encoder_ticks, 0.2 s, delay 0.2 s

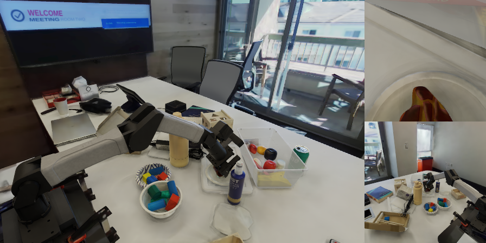R joints -11 171 139 -21 -1 6, 624 -112 39, 60 -9 -80, -26 -96 -8, 66. Camera 55 -509 633, 58 67 -46, 75 -66 -1
1923,3993,3633,1808,2031,2116,66

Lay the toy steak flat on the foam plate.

1923,3996,3627,1815,2030,2118,61
